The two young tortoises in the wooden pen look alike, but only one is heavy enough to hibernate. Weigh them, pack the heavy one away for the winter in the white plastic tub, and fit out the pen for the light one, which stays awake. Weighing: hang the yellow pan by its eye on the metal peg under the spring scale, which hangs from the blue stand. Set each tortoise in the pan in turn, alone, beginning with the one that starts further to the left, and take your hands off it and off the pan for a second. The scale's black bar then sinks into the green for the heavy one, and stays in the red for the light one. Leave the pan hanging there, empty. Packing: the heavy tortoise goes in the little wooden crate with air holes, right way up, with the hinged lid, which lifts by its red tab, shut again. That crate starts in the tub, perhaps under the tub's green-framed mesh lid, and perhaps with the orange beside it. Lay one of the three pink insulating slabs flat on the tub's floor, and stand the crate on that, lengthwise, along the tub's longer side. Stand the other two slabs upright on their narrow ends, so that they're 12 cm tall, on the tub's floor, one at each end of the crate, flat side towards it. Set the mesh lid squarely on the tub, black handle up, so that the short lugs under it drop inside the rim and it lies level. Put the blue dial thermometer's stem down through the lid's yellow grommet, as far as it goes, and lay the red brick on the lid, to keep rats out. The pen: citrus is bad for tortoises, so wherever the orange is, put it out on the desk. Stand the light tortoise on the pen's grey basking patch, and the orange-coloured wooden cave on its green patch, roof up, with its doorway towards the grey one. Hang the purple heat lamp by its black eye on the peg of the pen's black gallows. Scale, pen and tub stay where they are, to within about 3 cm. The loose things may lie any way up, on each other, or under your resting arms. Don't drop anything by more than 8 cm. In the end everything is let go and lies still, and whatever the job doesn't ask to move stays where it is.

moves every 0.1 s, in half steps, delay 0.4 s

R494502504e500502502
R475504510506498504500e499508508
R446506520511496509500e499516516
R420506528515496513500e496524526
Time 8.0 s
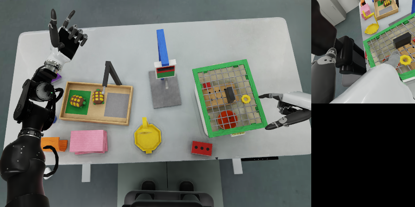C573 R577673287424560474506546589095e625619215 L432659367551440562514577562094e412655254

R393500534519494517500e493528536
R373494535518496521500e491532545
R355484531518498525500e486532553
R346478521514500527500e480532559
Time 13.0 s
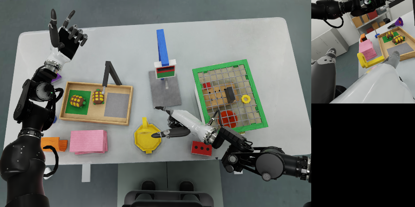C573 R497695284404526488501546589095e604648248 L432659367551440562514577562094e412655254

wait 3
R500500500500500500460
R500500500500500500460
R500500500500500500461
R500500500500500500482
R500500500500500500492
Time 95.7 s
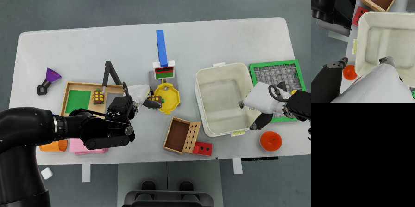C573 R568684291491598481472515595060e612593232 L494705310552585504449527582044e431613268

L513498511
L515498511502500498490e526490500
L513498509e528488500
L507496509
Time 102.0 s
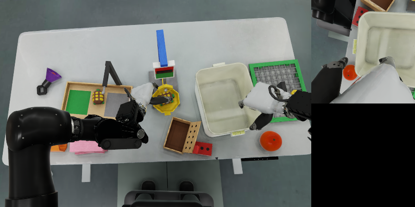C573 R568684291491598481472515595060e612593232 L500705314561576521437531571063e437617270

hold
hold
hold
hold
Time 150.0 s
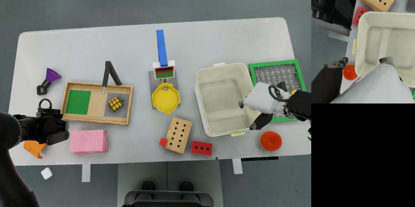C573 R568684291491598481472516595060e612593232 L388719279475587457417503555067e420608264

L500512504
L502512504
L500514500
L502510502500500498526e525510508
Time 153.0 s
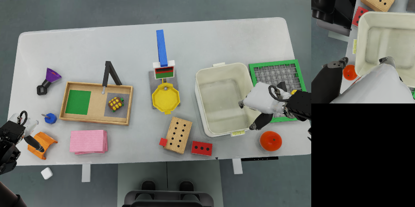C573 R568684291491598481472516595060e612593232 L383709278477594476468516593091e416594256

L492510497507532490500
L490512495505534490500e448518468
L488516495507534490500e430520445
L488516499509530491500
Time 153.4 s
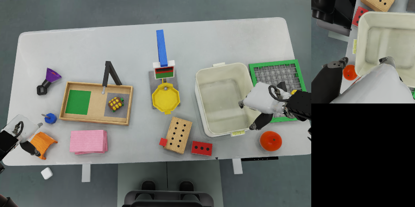C573 R568684291491598481472516595060e612593232 L383711277478597488496511599091e408596251

L490512499504518494500
L492512499502512494500
L498512500502514494500e461522457
L492514497504514494500
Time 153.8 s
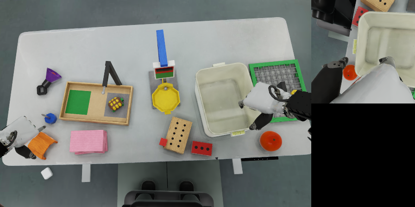C573 R568684291491598481472516595060e612593232 L381713277482598498522506597091e398599245

L490514499504514494500
L492512497500510496500
L494506498
Le491506485
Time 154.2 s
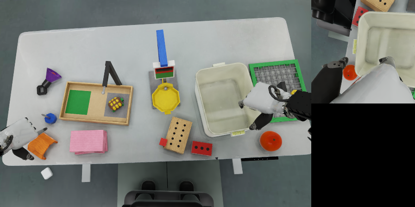C573 R568684291491598481472516595060e612593232 L380715277485599502533503594091e391604238

Le493504487
hold
hold
hold
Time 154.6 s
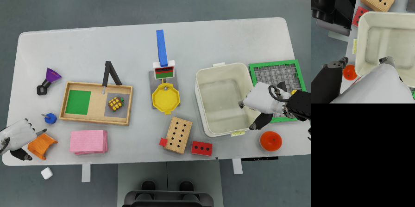C573 R568684291491598481472516595060e612593232 L379717277487599502537503593091e388607233

hold
hold
hold
hold
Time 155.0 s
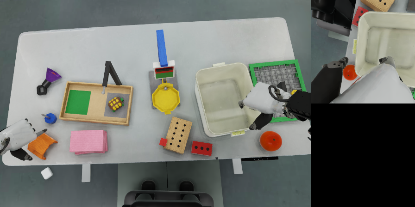C573 R568684291491598481472516595060e612593232 L379717277487599502537503593091e387607232

L500514496
L501526492500498500500
L503530490
L503522492e489520485
L502518496e486520479
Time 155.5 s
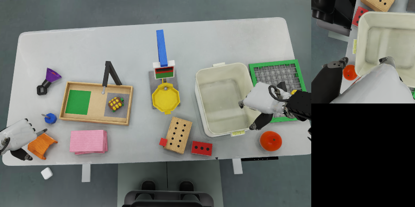C573 R568684291491598481472516595060e612593232 L379718277487599503537502593091e387608232

L494516496
L496518496
L498516500
L500514502e493518491
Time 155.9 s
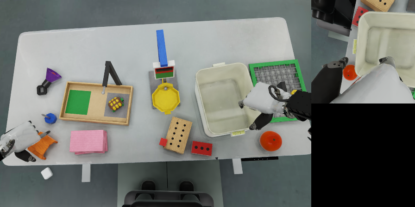C573 R568684291491598481472516595060e612593232 L380722276487599503536502593091e386611233

L500510500e489514483
L496506496500498500468
L498502496500498500468
L500500500500500500485
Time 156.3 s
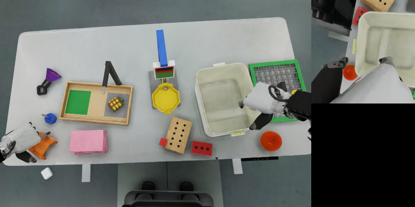C573 R568684291491598481472516595060e612593232 L379725276487599502537503593091e385614232

L500500500500500500485
L500500500500500500485
hold
hold
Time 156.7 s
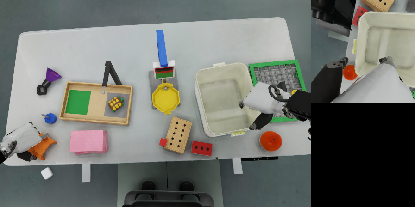C573 R568684291491598481472516595060e612593232 L379726276487599502536502593078e384614230

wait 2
L508476505
L514450507500498498490
L534428531500494498490
L549422548498492498490
L558434560502494496490
L550452558504494496490e500492494
L546468554502494496490
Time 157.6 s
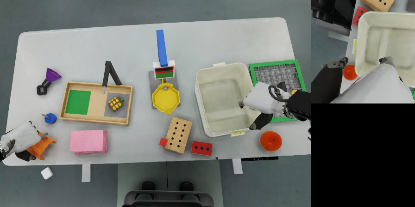C573 R568684291491598481472516595060e612593232 L381719276486599499534506594078e384611226

L544476555500494496490
L544484557500494498490
L541488563502492500490
L537496565502488500490
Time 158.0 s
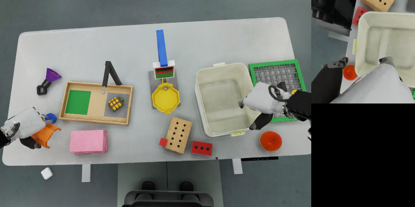C573 R568684291491598481472516595060e612593232 L391709287489599499529504596078e384607224

L537500567502486500490
L535508563500482500490
L534514561500478502490
L532526555500476504490
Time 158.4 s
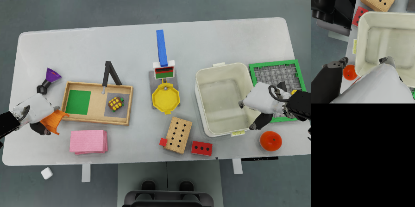C573 R568684291491598481472516595060e612593232 L399706299490599499521504598078e387607232

L532534549500476504490
L522526528498486502490
L517530515500494500490
L509534511502492500490
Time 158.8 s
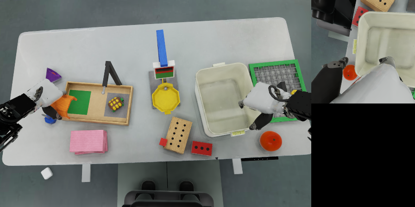C573 R568684291491598481472516595060e612593232 L404709312489599498504503600078e393609243

L512536507502494500490
L510528507502496502490
L506524504
L504520502
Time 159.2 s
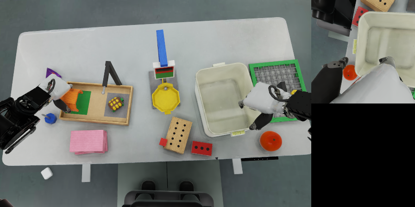C573 R568684291491598481472516595060e612593232 L408715316488599497495503600078e397614250

L502516500
L502514500
L502514500
L502516502
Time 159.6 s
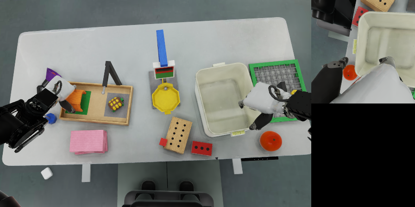C573 R568684291491598481472516595060e612593232 L408720317487599497494502600078e399617252

L502512502
L504504500500500498518
L502500500500500498518
L502500500500500498513
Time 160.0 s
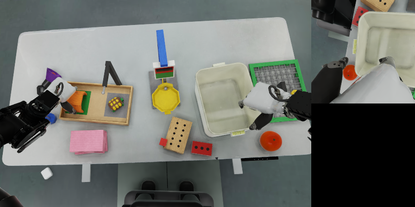C573 R568684291491598481472516595060e612593232 L408723317487599497494502600078e399619253

hold
hold
hold
hold
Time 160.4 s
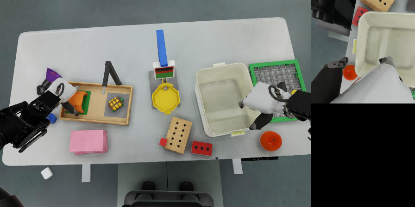C573 R568684291491598481472516595060e612593232 L409724317487599497494502600090e400620253

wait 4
L504472502500498500500
L506444502
L499430512508484497500
L489434517512470495500
L470450520515466493491
L458464525517468491491
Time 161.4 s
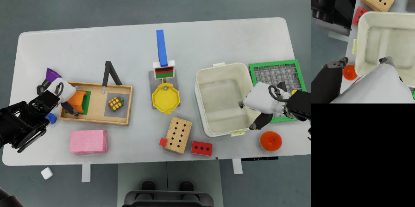C573 R568684291491598481472516595060e612593232 L409719317487599496493503600091e398617252

L446482524519468491485
L440494524519468493490
L438504519519468493485
L440510520521470494490
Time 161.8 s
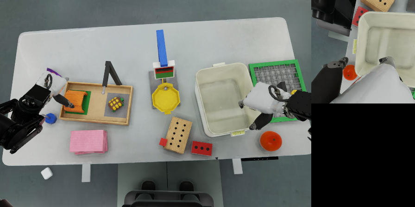C573 R568684291491598481472516595060e612593232 L404709321493600504470494595084e395613248

L442516520519468493485
L446520520517468493490
L473516512510482497500
L481522511506484496500
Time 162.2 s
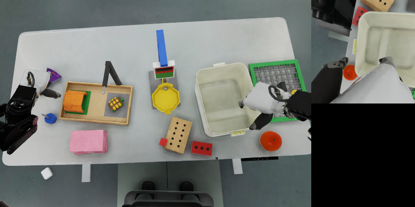C573 R568684291491598481472516595060e612593232 L392708326496598518449482584063e393617246

L483524517508480495500
L483526517508480497500
L493518508504490498500
L500516506504492498500
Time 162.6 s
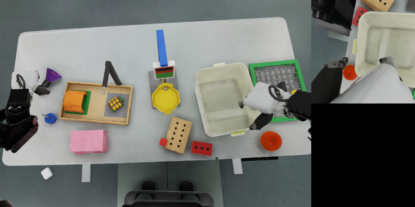C573 R568684291491598481472516595060e612593232 L384711330496596527434477572052e394622247

L497516508506490498500
L499518508504490498500
L500516506504492498500
L500514506504492500500
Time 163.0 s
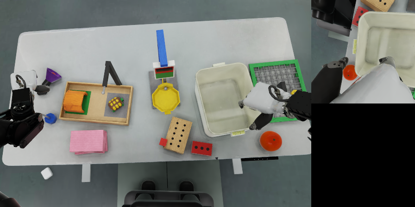C573 R568684291491598481472516595060e612593232 L381714332495595531427475563052e396627250

L500516506504492500500
L502516506504492498500
L502512502
L504506500e509498509
